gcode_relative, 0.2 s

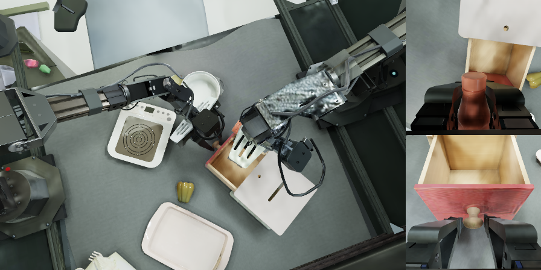R 36 66 59, 66 39 -64, 49 -87 -1, 25. L 65 130 150, -1 2 -100, 60 -80 -2, 8. Camera 150 -3 756, -21 6 -98, 33 95 -1

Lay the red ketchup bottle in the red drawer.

T1 G91 G1 X0.0 Y0.0 Z0.0 A0.0 B0.0 C0.0 S0.0
T2 G91 G1 X3.4 Y-4.5 Z-2.0 A-0.1 B-0.2 C-1.4 S0.0
